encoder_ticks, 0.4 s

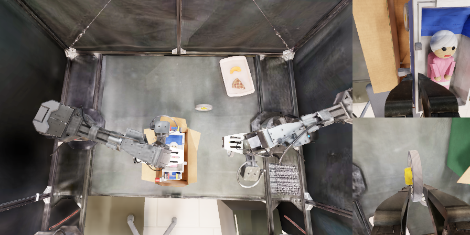R joints 21 -22 17 -2 88 -67, -85 -210 251, 0 10 -99, 4 99 10, 12. L joints -18 16 -24 1 96 -109, -139 53 239, 1 -3 -100, -1 -100 3, 3. Camera -144 -1 987, 21 1 -98, 2 -100 -1
2282,1800,2246,2022,3044,1289,12,1845,2233,1777,2064,3139,811,3

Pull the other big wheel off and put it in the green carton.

2283,1806,2251,2021,3042,1288,0,1833,2209,1871,2080,3051,797,0
